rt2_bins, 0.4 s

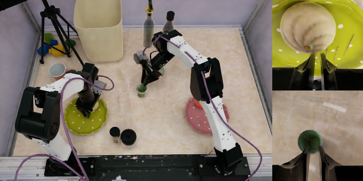R 357 4 80, -45 73 -52, 89 42 -18, 13. L 226 256 28, -1 1 -100, -42 -91 0, 8. Camera -159 30 953, 48 1 -88, -1 -100 -1

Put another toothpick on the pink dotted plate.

0 129 128 129 128 128 128 216 128 128 128 128 128 128 235
